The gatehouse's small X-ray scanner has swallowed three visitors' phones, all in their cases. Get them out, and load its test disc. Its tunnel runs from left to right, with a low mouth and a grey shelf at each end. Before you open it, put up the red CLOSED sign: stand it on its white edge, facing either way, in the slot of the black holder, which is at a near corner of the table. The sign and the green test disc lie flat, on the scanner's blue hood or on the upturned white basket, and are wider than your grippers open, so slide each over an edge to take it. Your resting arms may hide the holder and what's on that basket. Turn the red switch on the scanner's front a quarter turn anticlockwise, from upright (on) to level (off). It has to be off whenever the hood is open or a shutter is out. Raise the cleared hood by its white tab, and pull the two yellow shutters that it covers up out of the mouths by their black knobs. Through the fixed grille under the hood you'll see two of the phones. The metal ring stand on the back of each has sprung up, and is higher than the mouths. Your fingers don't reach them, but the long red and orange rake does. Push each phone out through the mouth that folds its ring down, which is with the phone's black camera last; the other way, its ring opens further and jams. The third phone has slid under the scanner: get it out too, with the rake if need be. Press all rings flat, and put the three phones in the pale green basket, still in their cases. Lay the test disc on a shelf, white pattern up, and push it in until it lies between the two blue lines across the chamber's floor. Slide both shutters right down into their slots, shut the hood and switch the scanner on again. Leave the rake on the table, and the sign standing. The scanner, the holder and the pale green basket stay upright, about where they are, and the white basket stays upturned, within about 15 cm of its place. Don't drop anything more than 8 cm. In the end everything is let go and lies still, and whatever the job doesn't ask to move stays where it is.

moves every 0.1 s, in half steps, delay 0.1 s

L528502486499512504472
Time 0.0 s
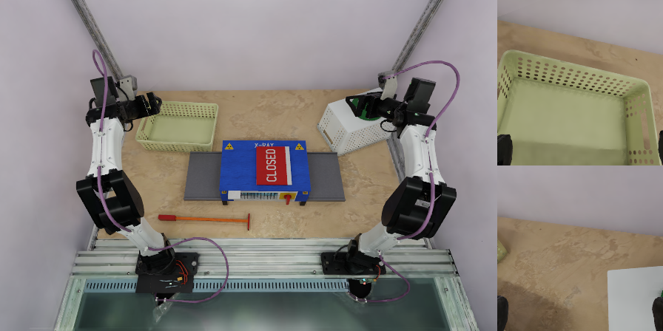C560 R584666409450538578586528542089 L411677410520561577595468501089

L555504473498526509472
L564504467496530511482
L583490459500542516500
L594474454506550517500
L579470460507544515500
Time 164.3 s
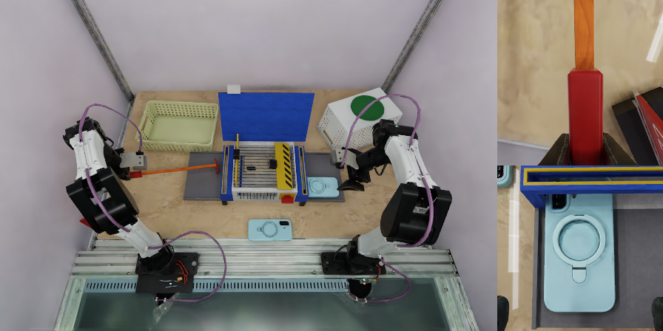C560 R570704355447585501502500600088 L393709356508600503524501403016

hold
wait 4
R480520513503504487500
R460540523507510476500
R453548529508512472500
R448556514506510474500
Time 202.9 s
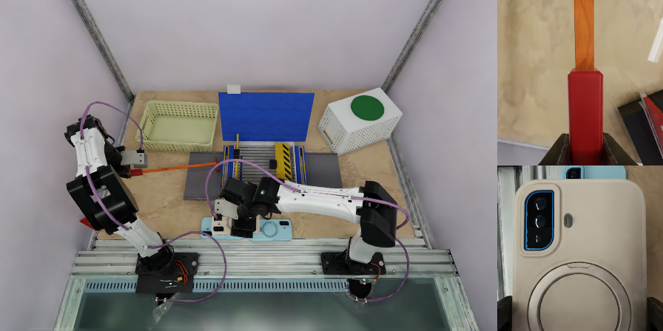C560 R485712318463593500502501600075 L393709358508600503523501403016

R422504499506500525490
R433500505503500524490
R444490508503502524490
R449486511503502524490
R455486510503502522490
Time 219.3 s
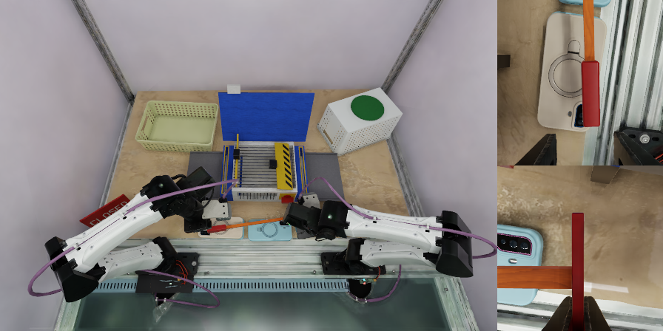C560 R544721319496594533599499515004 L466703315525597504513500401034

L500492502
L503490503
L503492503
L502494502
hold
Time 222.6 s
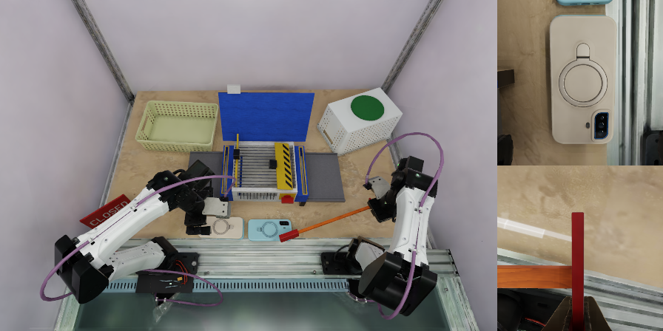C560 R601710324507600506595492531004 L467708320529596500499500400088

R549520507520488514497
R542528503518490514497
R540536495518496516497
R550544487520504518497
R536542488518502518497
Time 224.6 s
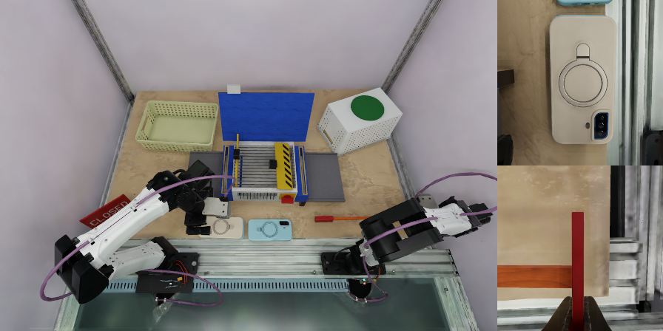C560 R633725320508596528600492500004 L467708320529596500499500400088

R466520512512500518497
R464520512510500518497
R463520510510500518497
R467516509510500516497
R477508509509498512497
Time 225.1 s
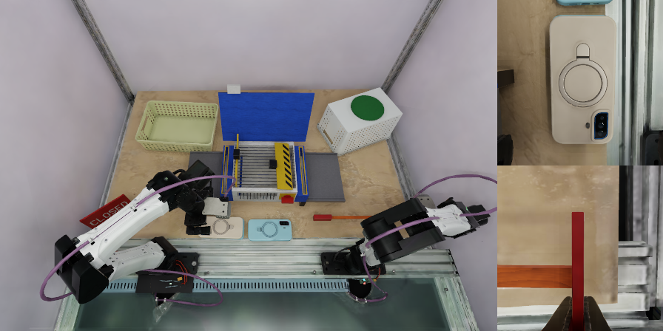C560 R632727320505595530600495499004 L467708320529596500499500400088

R487502507506500509497
R493500504
R496498501
hold
hold
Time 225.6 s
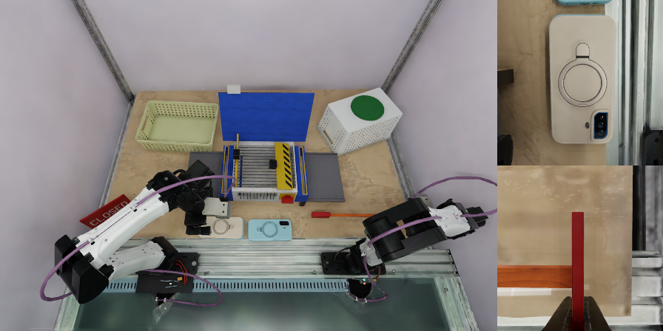C560 R630728322501594534600499499004 L467708320529596500499500400088

hold
hold
hold
hold
R504498499
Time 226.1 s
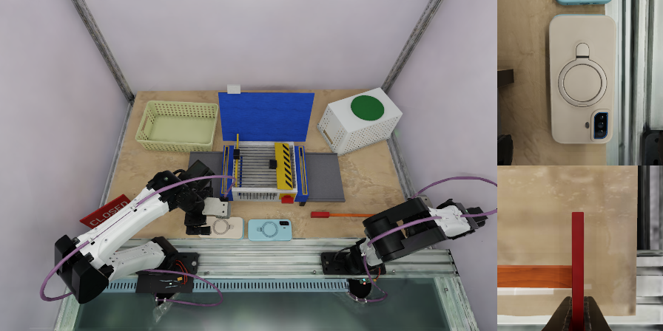C560 R629728321500594534600501499004 L467708320529596500499500400088

R504498499
R504498499
R511518502499498494497 L517524511503500495500
R517536502500498492497 L533548519508500492500
R519550504500498492497 L545560525512500489500
R508558500499498496497 L542568521510500492500
R502554498500500498497 L533570519507500494500
R502538498 L524556517505500497500
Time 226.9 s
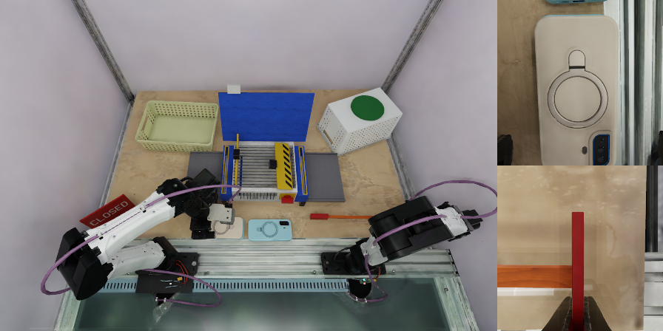C560 R629734321499594534600501499004 L469719319529596498498499400088

R502526498 L519550520507498496500
R504514499 L520544524509498494500
R504512499 L515552519507498496500
R502510498 L512556516504500499500
R500510498498498500518 L512536518505500497500
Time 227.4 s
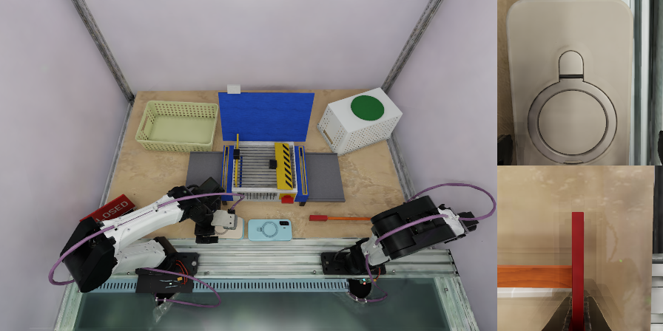C560 R630736321500594534600500499004 L470731318528596497498497400088

R498512498498498500518 L511522514505500497500
R498510498498498500515 L512518516507500496500
R500508500 L512518516507500496500
R504502501 L512518516507500496500
R504502501 L512518516507500496500
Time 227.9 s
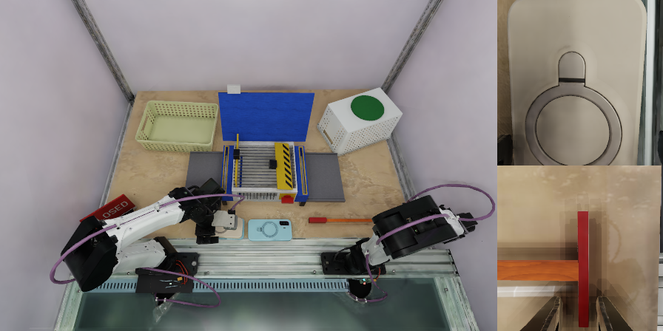C560 R629737321499594534600501498021 L470731319528596498498498400088

R502502502 L512518516505500497500
R502502502 L512518516505500497500
R504502501 L512518516505502497500
R504502499 L512518516505502497500
R491486496497498503500 L512518516505500497500
R478468493496498509500 L512518516505500497500
R474446492496498509500 L512518516505500497500
R478422495496498509500 L512518516505502497500
R500402500498508502500 L512518516505500497500
R511394502498520502500 L512518516505500497500
R506412501499522504500 L512518516505500497500
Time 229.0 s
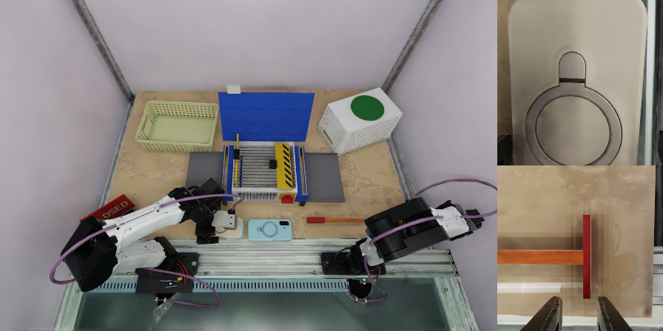C560 R628728321497594533600504497021 L470731319528596498499498400088

R490422521501530506500 L512518516505500497500
R474430541504534507500 L512518516505502497500
R470434548505532505500 L512518516505502497500
R467442563505534511540 L512518516505500497500
R466454569504540518540 L512518516505500497500
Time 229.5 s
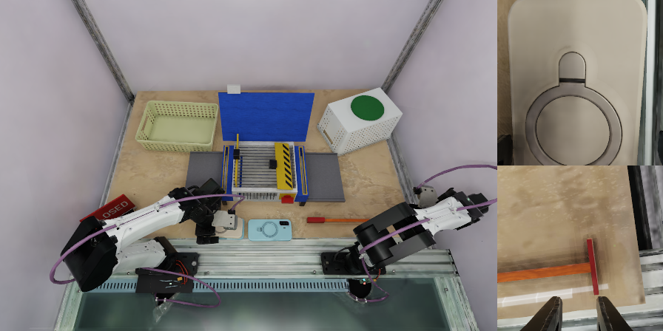C560 R625716326500594535598506483028 L470731319528596498499498400088

R468466567502536520535 L512518516505500497500
R479460570502538520511 L512518516505502497500
R492454576501540522507 L512518516505502497500
R498448580500538520500 L512518516505500497500
R498448584501538522500 L512518516505500497500
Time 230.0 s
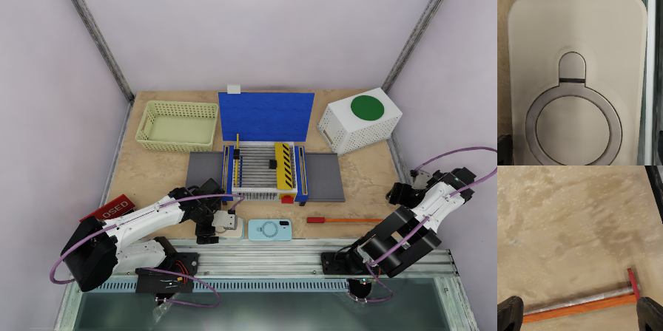C560 R619711339494593536592519467070 L470731319528596498499498400088

R497448585501536522500 L512518516505500497500
R497446587501536522500 L512518516505500497500
R496456566502528516500 L512518516505502497500
R495456567502528518500 L512518516505502497500
R492454572502528520500 L512518516505500497500
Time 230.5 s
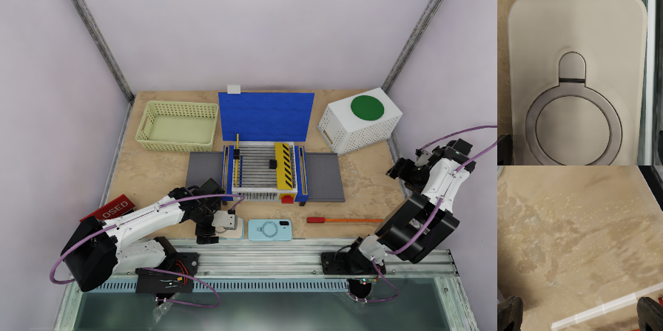C560 R620705354490592537582529451070 L470731319528596498499498400088

R492446590503530522500 L512518516505500497500
R491456570504522516500 L512518516505500497500
R488458566504526518500 L512518516505502497500
R489456568502528520500 L512518516505502497500
R490450582504530520500 L512518516505500497500
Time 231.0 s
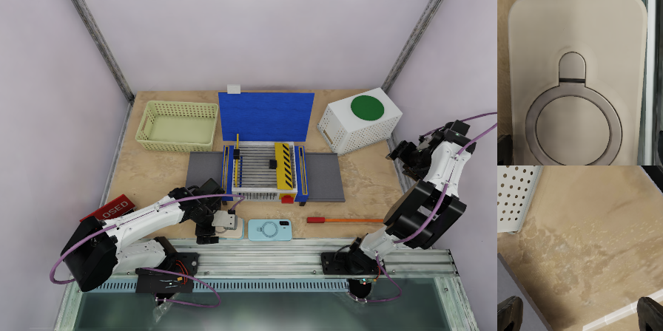C560 R619700366486591538571536440070 L470731319528596498499498400088

R490448594505528521500 L512518516505500497500
R488448591505528521500 L512518516505500497500
R490450584506526519500 L512518516505502497500
R490450584506530519500 L512518516505502497500
R489452578505532521500 L512518516505500497500
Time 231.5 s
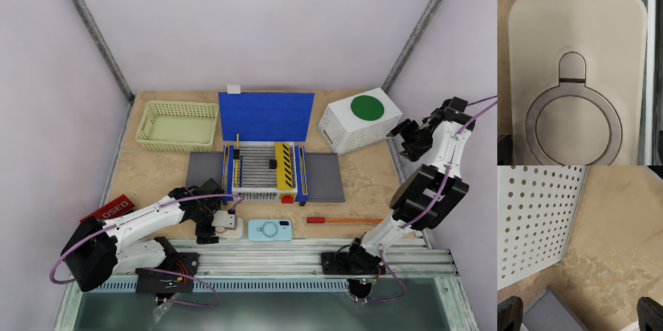C560 R620694383483589543556544430070 L470731319528596498499498400088

R491452578505530521500 L512518516505500497500
R490462556504522518500 L512518516505500497500
R489468543503518514500 L512518516505502497500
R490468537505514511500 L512518516505502497500
R491466541506512509500 L512518516505500497500
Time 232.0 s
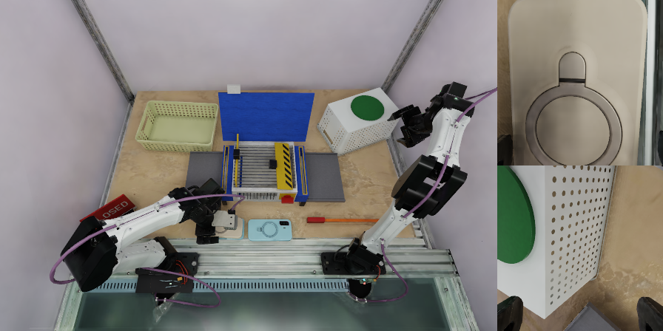C560 R620690394481586547540550423070 L470731319528596498499498400088

R491468541506510507500 L512518516505500497500
R489472535505508505500 L512518516505500497500
R491472531505506505500 L512518516505502497500
R490472529505504503500 L512518516505502497500
R492472528505504503500 L512518516505500497500
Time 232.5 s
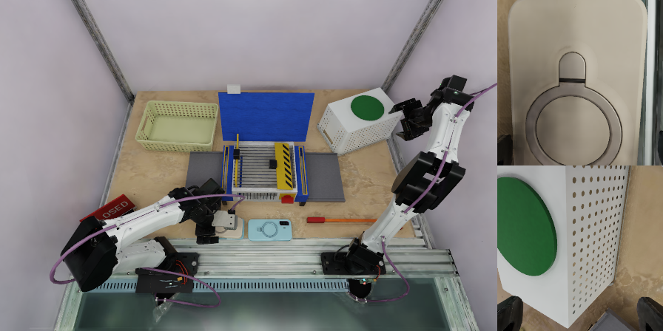C560 R621688399481585549533552422070 L470731319528596498499498400088

R490472527505504503500 L512518516505500497500
R488476521505502503500 L512518516505500497500
R487478517 L512518516505502497500
R487480513 L512518516505502497500
R487480513 L512518516505500497500
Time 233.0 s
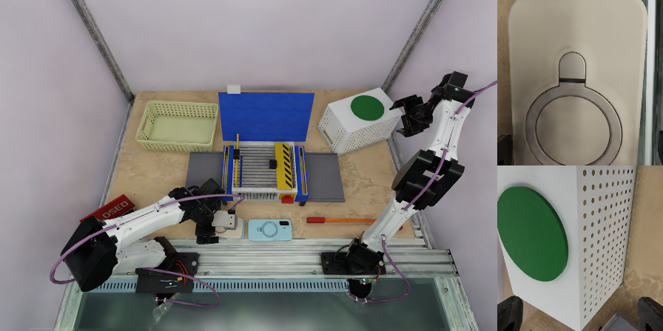C560 R621687402481585550530553421070 L470731319528596498499498400088

R488480511 L512518516505500497500
R488480511 L512518516505500497500
R488482511 L512518516505502497500
R493488506 L512518516505502497500
R497496503 L512518516505500497500
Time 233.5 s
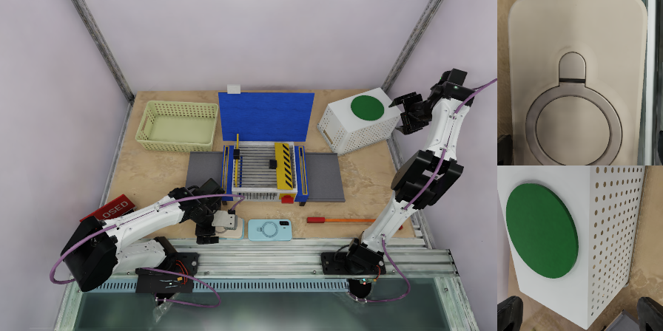C560 R620684403481584551531555422070 L470731319528596498499498400088

L512518516505500497500
L512518516505500497500
L512518516505502497500
L512518516505502497500
L512518516505500497500
R497518523503502497500 L504498509504502499500
R494536546507504496500 L499476504502504500500
R491554570511504495500 L494456499500504502500
R497552558507504496500 L492460500
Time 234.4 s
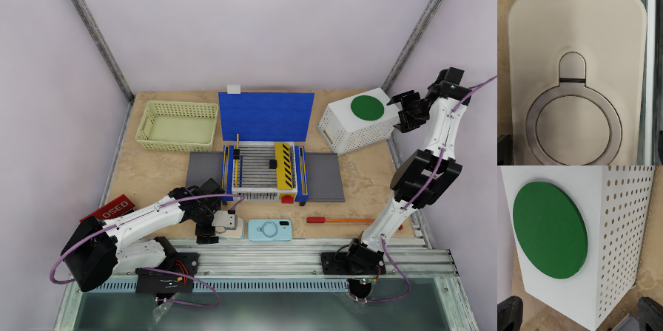C560 R618686406480583553531556423070 L470731318528596497498498400088

R497560552503504495500 L486444501
R494564544501504496500 L479436505
R486570540499502496500 L477426505
R489568533 L478424511503504497500
R499558525 L481432508503504497500
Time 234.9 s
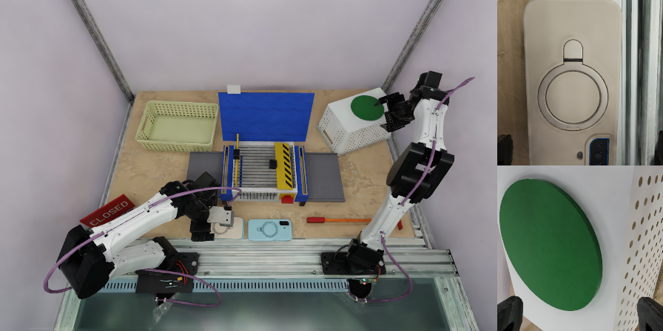C560 R613697414478582552531557424070 L467721318527596497499498400088

R510542516503504493500 L483440508
R513532513503504493500 L489448507503504495500
R511528512503502493500 L491454506503504495500
R508530508501502494500 L497468505503504495500
R505536505499502494500 L501476504503504495500
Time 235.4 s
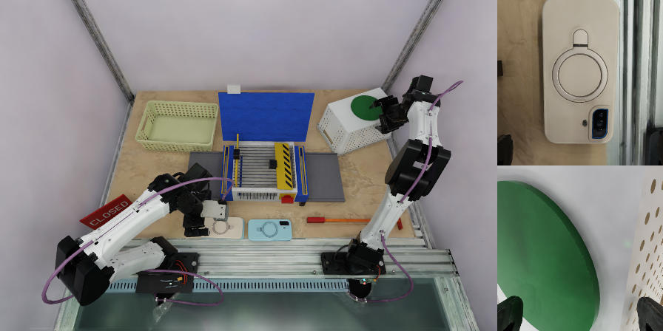C560 R613702417478582553530557424070 L464713320527596499499499400088

R504538501499502494500 L503482505503504495500
R504536501 L506482507503502495500
R506536501497502495500 L506482509503502495500
R507528503 L508482508505502495500
R506524501 L506484509505502495500
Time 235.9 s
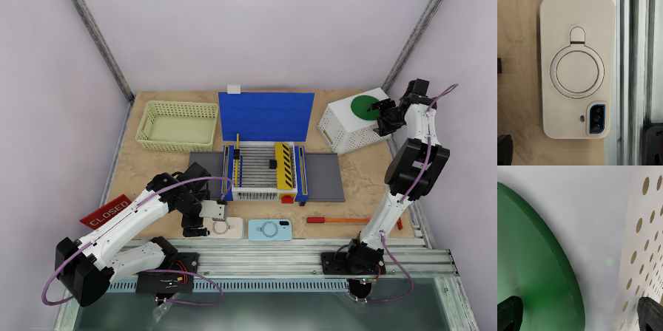C560 R612706417478582552531557423070 L464712319527596498499498400088

R506524501 L505492505
R508524498 L503496503
R508524498
R506524499
R506524499
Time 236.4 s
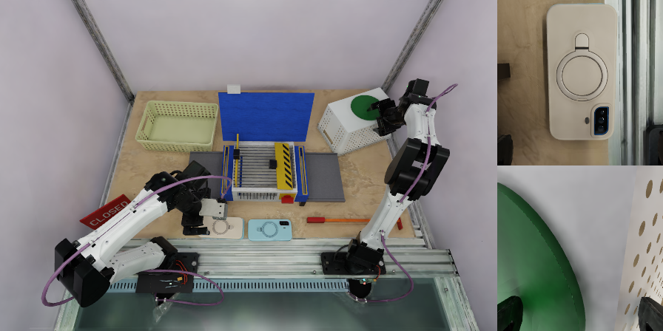C560 R612706417479582553531557424070 L464710320529596499498500400088

R505524497
R503522495
R502522491494502499500
R501520487492502500500
R501520487492502500500
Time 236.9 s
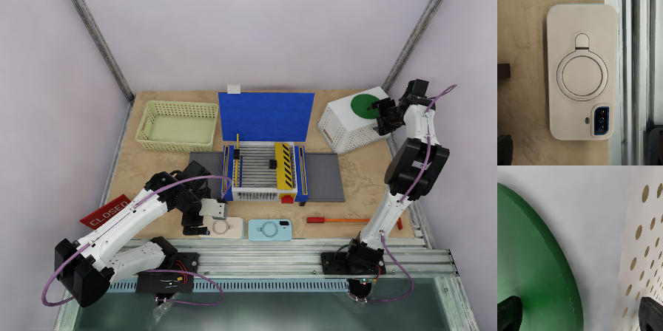C560 R613706419480581555531559425071 L464710320529596499498500400088

R501520485492502500500
R499520486492502500500
R501516494503500503494 L521522510503500497500
R502510502515498505494 L541542517507498494500
R504506507522498507495 L552558523508496492500
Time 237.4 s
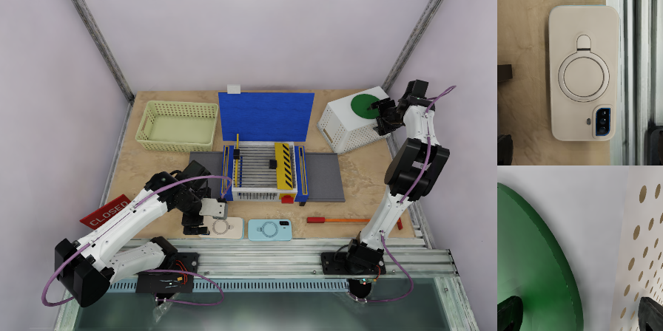C560 R613706419480580557532561427068 L465711321530595501497501400088

R506506499529496512490 L543582507502498498500
R508504490535496517490 L529590500498498502500
R505504487528496514493 L516568498
R507502484526498517493 L511562502
R509498484528498516494 L506558507
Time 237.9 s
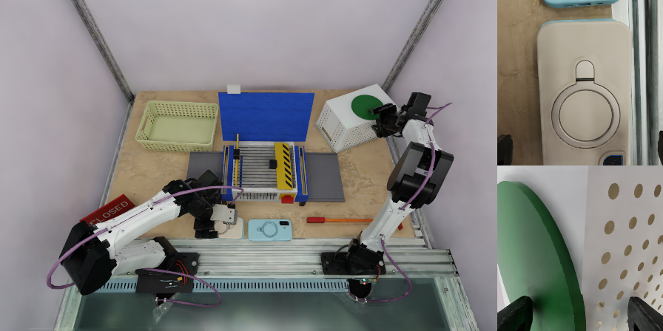C560 R613707420475565572530576442057 L472723321531595499495500400088

R509496475531498520491 L498568500501496504500
R511494475533498519494 L495572495497498507500
R511490475535498519494 L495552497
R513486475537498518500 L498534498
R512496471527500519500 L498520500
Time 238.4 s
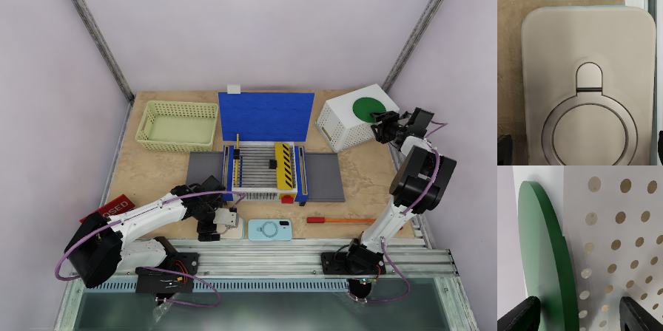C560 R613707418468544584523589462047 L472732321530595498496499400088

R512506471514502517500 L495516497
R510514473505502515500 L492518494
R510520473499502513500 L490518492
R510524473495502513500 L490516494
R511526475492502512500 L493510495
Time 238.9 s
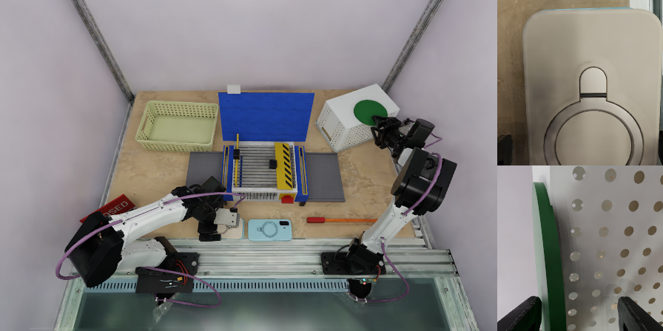C560 R613707415466532589518595473046 L472733321530595499496500400088

R509524477490502510500 L496506499
R510524479490500510500
R510520481488500509532
R510514481488500509532
R511500485492500508520
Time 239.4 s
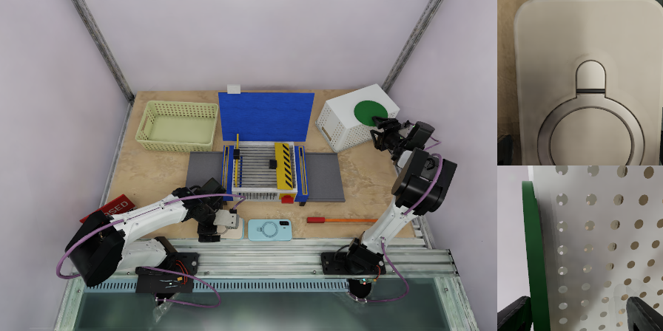C560 R613709413466532588515595471067 L471734321529596499497500400088

R510480492
R511480493
R511480493
R511480493
R510480492
R510480492
R511480493
R509480496
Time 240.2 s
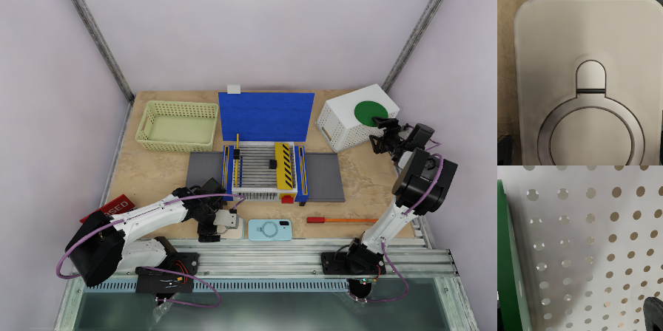C560 R614711412465534587512594469078 L471734321529596499497500400088

R506480501
R503482503
R503482505505500495500
R504482507507500494500
R504482507507500494500
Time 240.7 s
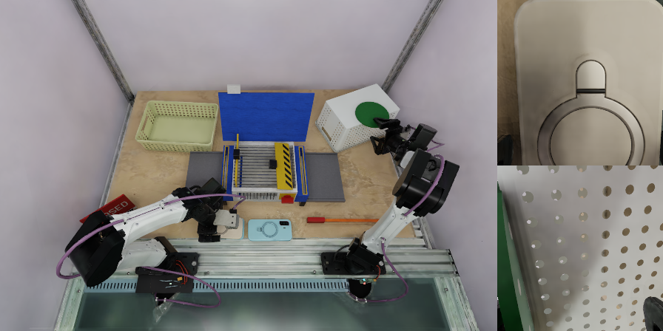C560 R614710411465535587510594466078 L471734321529596499497500400088

R504482507507500494500
R504482507507500494500
R504484507507500494500
R501486506507500494500
R501488504505500497500
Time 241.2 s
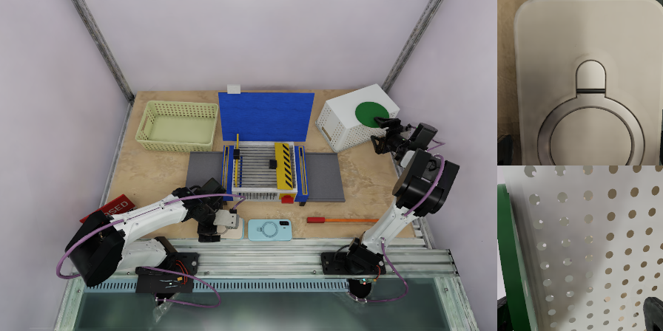C560 R614710411465535587511594467078 L471734321529596499497500400088

R501490504505500497500
R498494502
R498496502
hold
hold
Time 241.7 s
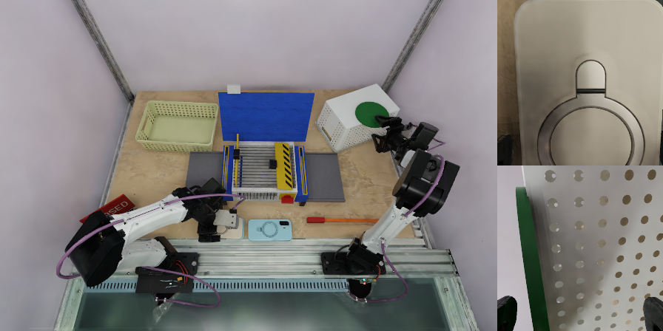C560 R615708412466533588512594469078 L471734321529596499497500400088

R498504498
R498504498
R498504498
R498504498
R498504498
R498504498
R502496471500500490500 L500500500500500500492
R507486441500500480500 L500500500500500500492
R508484426500500473500 L500500500500500500484
R487488433500498465500 L500500500500500500484
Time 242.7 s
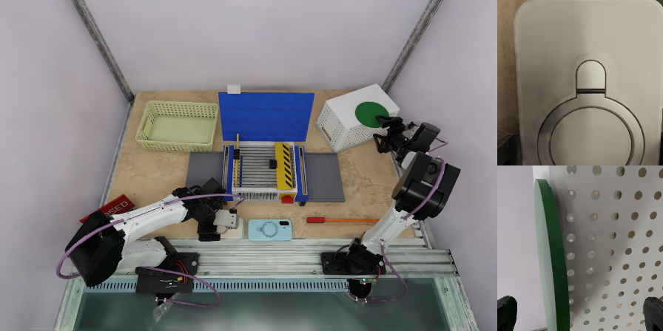C560 R615704409467533589518594472078 L471734321529596499497499400079

R456504450499494457500 L500498502502500500484
R430524460498492453492 L501498504502500500484
R414528466497490449492 L501498504502500500492
R417528467501488449484 L490482492497500505492
R427524469502490446484 L479464480492500510492
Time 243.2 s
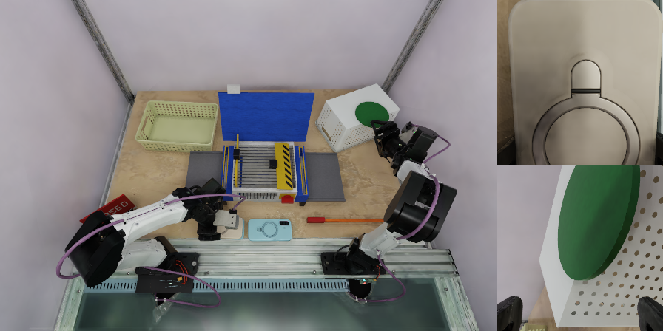C560 R606698400474535590545587479068 L471734320529596498497499400075

R438526469504492446484 L478436476490502510490
R440524470506492443484 L483408477492506508490
R462524478503496458485 L495420489496506501490
R473522481504496462490 L485420495500502498490
R480522482504498464500 L470424496501498496490
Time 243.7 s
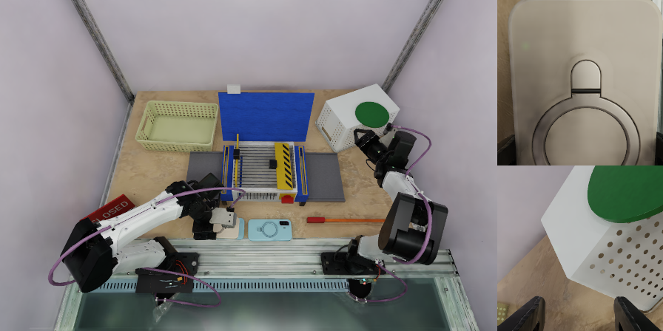C560 R593698395478537590570571488041 L468725318524597494497495400075

R473524479504496464500 L466412504504494491490
R467520479508492461500 L462412523510486488490
R471516480509492459500 L456420534510480488490
R475516481510494461500 L457434536506478488490
R477518481509494459500 L466444549504476491490
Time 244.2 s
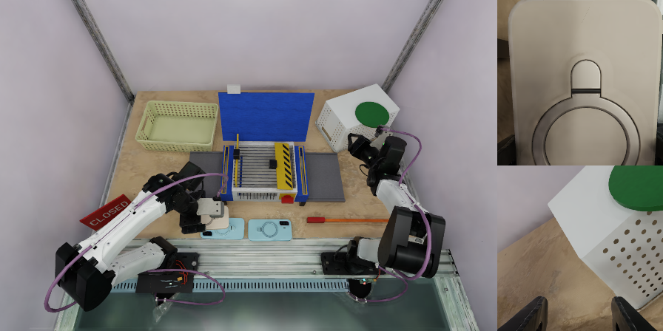C560 R588698391482536592584555495039 L459713322527596502511499401075

R480516482509492459500 L477448561506476490490
R482516484510492461500 L484454567505476493490
R486516485508492461500 L487458579505476493490
R486518485510492461500 L486464585503474495490
R489518486510492461500 L484464594505472495490
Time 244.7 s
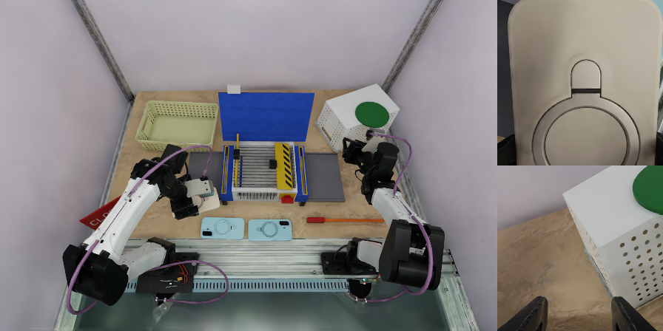C560 R584697387484532593594535504039 L452707333526596507531498405075

R492520490506494470500 L493468571507480494490
R494516493506494470500 L492470576507478494490
R497514495507494468500 L488472583507472496490
R496516493509492465500 L482470600506466499490
R499518494508492463500 L478474610506462499490
